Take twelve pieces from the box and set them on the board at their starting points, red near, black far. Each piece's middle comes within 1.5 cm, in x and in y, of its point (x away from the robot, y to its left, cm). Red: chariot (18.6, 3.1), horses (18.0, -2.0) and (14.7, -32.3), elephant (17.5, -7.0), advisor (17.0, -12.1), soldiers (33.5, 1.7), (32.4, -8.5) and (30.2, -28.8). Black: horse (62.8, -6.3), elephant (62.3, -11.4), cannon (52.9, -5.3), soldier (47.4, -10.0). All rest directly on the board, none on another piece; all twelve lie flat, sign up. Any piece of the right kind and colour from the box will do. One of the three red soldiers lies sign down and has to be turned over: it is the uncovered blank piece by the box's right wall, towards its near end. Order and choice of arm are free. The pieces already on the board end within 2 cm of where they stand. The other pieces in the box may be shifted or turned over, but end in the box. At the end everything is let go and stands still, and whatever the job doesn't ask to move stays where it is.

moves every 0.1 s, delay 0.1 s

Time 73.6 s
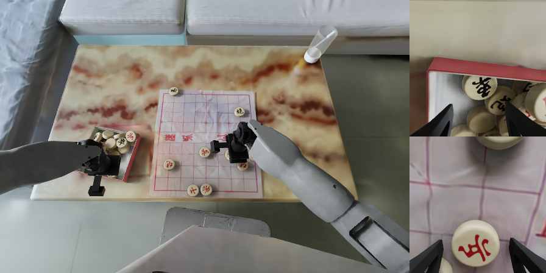C568 R529705310486599495490504599067e605639230 L411694290485599500401485499052e357568238 E508568

hold
R501496503
R504492505
R504490505
R503488504e501500500
R503480503e504498501
R502475501
R513469499
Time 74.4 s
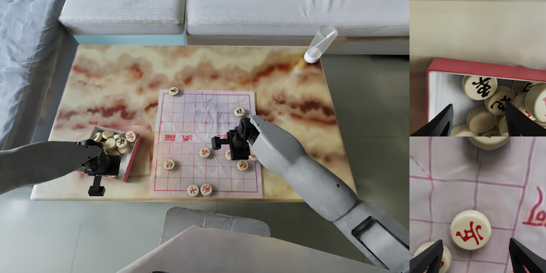C568 R529699311486599495490504599067e606638230 L411694290485599500401485499052e357568238 E508568

R526465502
R538470507
R542479509
R537486504e531482500
R536489502e531481499
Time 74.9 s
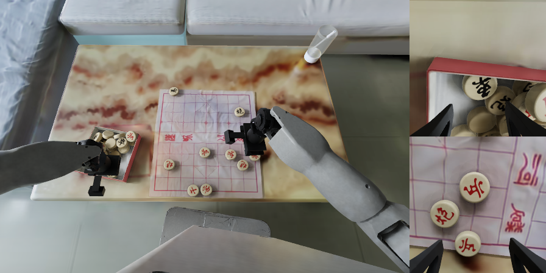C568 R541686312485599495491504600067e617633230 L411694290485599500401485499052e357568238 E508568

R539488505
R540488509
R540490506
R538491504e528479496
R537492503e528478497
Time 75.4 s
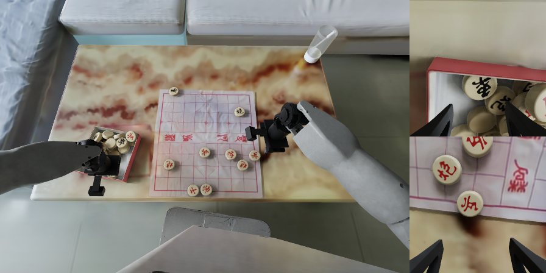C568 R558681313485599494491505599067e629625228 L411694290485599500401485499052e357568238 E508568

R541490505
R538488508
R531491505
R523494503
R518496502e514486500
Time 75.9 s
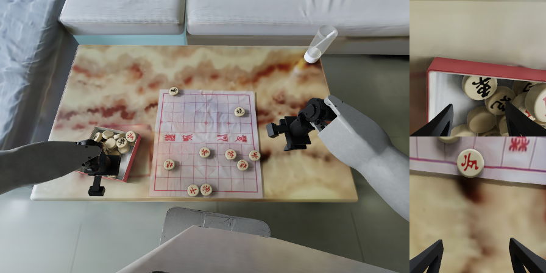C568 R574677315486599494491504599067e638618225 L411694290485599500401485499052e357568238 E508568

R515497501e513486501
R517495503
R516495505
R511496504
R509497502
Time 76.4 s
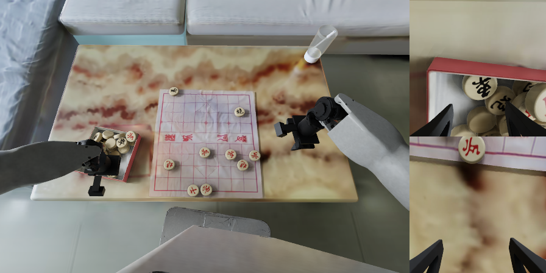C568 R580676315486599494490505599067e643613225 L411694290485599500401485499052e357568238 E508568

R510497502
R511497502e509490501
R509498502e508490502
R508497503
R505498503
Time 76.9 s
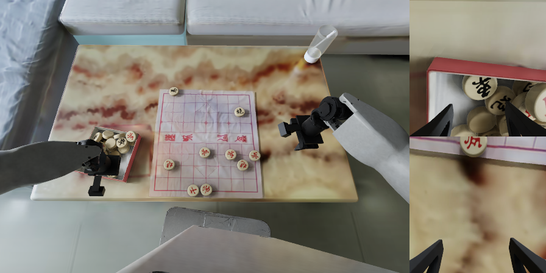C568 R583676315486599494490505599067e645611225 L411694290485599500401485499052e357568238 E508568

R502499502
R501499502
hold
hold
hold
hold
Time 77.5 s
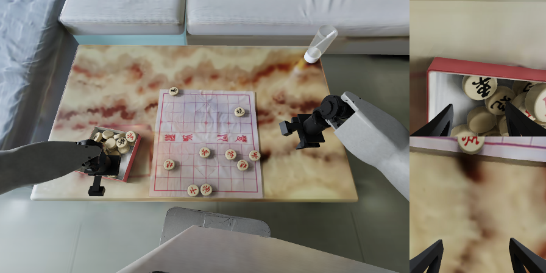C568 R583675316486599494490504599067e645610225 L411694290485599500401485499052e357568238 E508568

hold
L498507499498499500500
L497513499496498500500
L497517499494497500500
L498516499493497500500
L499514500496499500500
L498513500
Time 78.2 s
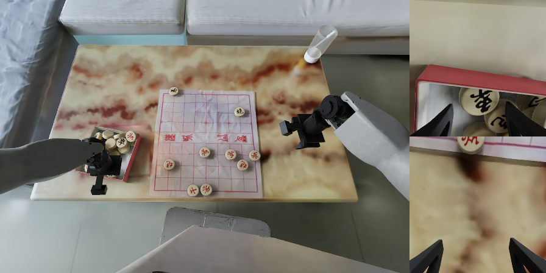C568 R583675316486599494490504599067e645610225 L409700289485599493401485496052e359572240 E508568

L498511498
L498510497
L499508498
L499506500
L500504501
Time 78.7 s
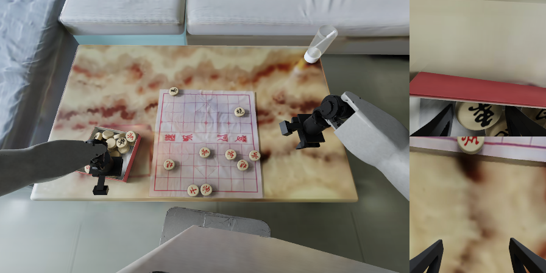C568 R583675316486599494490504599067e645610225 L409705289485599492401485497052e360575241 E508568

L499503500
hold
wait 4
L500500500500500500495
L500500500500500500495
L500500500500500500490
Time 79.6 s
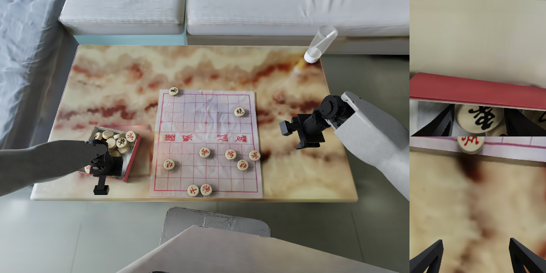C568 R583675316486599494490504599067e645610225 L409706290485599492401485497049e360576241 E508568

L500500500500500500490
L500500500500500500490
L500500500500500500495
L500500500500500500495
L501496503500500500495
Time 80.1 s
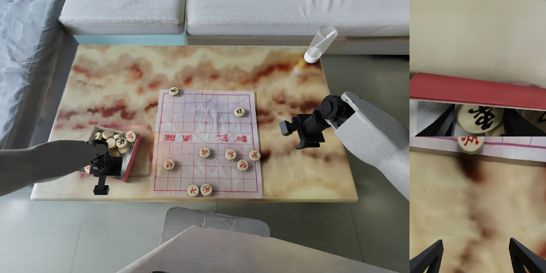C568 R583675316486599494490504599067e645610225 L409706290485599492401485497046e360576241 E508568

L502492506500500500505
L502490506
L502489504
L502483504
L502477505
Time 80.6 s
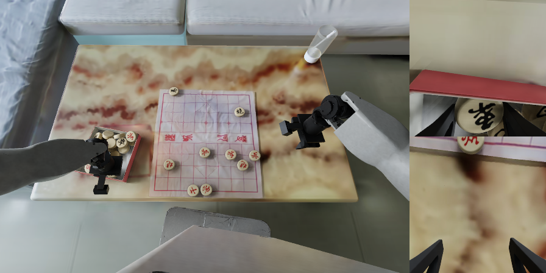C568 R583675316486599494490504599067e645610225 L409703290485598491401485496046e360574241 E508568

L502473504
L500473503
L499483502
L499492502
L500498501
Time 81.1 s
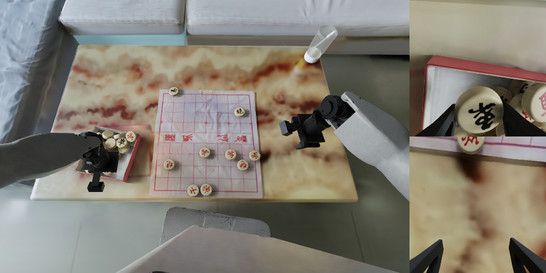C568 R583675316486599494490504599067e645610225 L409694290485598491401485496046e358569240 E508568

hold
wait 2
L509498513500496500500
L517496525500493500500
L519497525501495499500
L519498526501495499500
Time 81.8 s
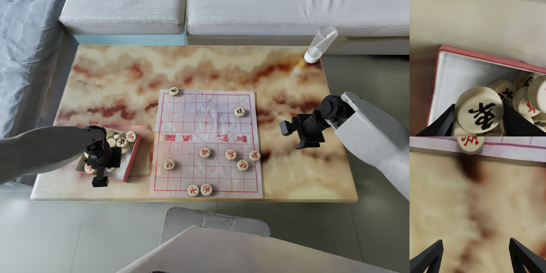C568 R583675316486599494490504599067e645610225 L414692295486598489402485491046e359572242 E508568

L518499526500493500500
L520498532500491500500
L518499521501495499500
L518498524502495499500
L515499526500493501500
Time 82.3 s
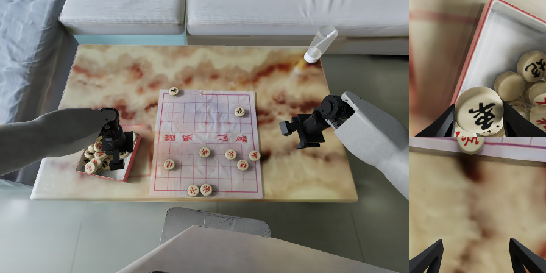C568 R583675316486599494490504599067e645610225 L423691307487599488403485481046e364579250 E508568

L519499532500491500500
L519500522501495499500
L518499523501495499500
L516500525500493501500
L520500532500491501500
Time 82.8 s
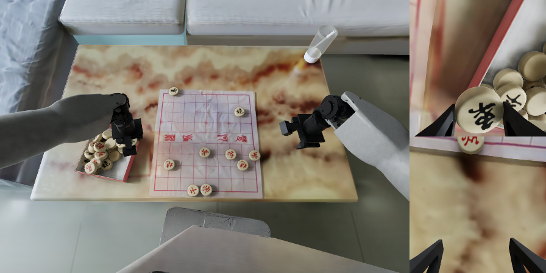C568 R583675316486599494490504599067e645610225 L429690318488598486406484471046e370585257 E508568

L519500522501495499500
L519498523501495499500
L516499525500493500500
L519500532500491500500
L519500522501495499500
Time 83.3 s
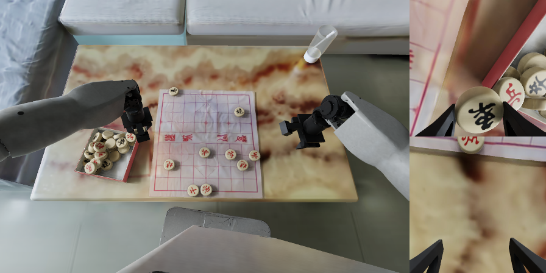C568 R583675316486599494490504599067e645610225 L437690330489598484410484460046e377592265 E508568

L518498522501495500500
L517500525500492501500
L519500532500491501500
L519499522501495499500
L519498522501495499500
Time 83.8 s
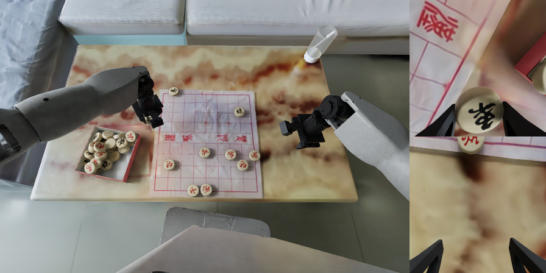C568 R583675316486599494490504599067e645610225 L446690342491598483415484451046e387597273 E508568

L518500525500492500500
L518501532500491501500
L519499521500495499500
L519497521501495499500
L518499525500492500500
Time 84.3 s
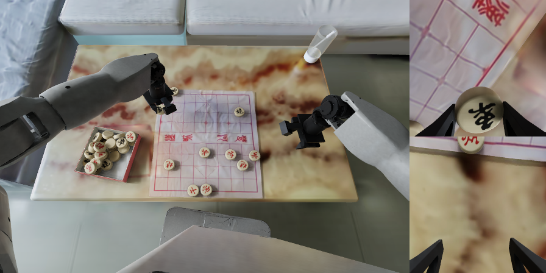C568 R583675316486599494490504599067e645610225 L456689354494598483420485442046e397601281 E508568

L519501532500491501500
L518499521500495500500
L520498521500495499500e522498518
L519500525500493500500e527498520
L518500534501491502500
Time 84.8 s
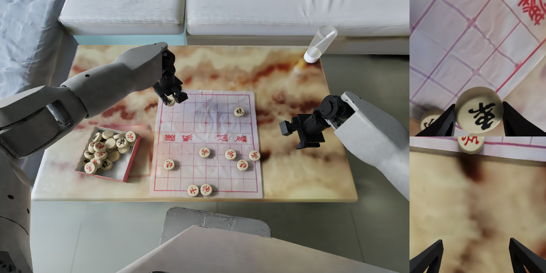C568 R583675316486599494490504599067e645610225 L463689364496598481427484434046e409603289 E508568

L517497523501494500500
L521500521500495499500
L519504524500493500500
L515505527500492501500
L519507521500494500500
